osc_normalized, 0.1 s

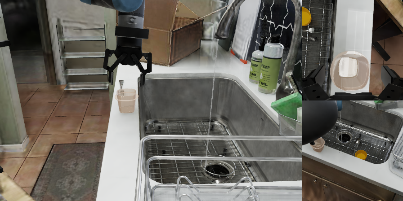R 461 -54 342, -27 -13 -96, -74 66 12, 80. Camera -108 -659 648, 68 61 -40, 66 -75 0

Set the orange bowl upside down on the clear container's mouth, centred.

[-0.001, -0.013, 0.029, 0.044, 0.052, 0.035, -0.89]
